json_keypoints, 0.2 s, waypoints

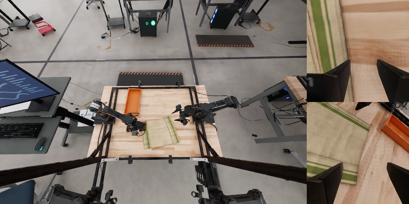R -31 -185 159, -4 78 -63, 82 39 43, 62. L -135 149 38, -24 -15 -96, -3 99 -15, 37. Camera -288 -9 1029, 42 1 -91, -1 -100 -2
{"right": {"points": [-26.3, -278.2, 234.8, -64.5, -200.8, 141.9, 2.6, -169.1, 176.9]}, "left": {"points": [-106.6, 167.6, 152.9, -135.9, 177.0, 33.5, -134.4, 121.0, 42.2]}}

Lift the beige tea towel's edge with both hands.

{"right": {"points": [-33.6, -264.2, 235.8, -69.2, -199.6, 133.3, -12.3, -159.3, 168.9]}, "left": {"points": [-110.4, 161.5, 152.8, -139.9, 169.6, 33.5, -136.8, 114.7, 41.9]}}
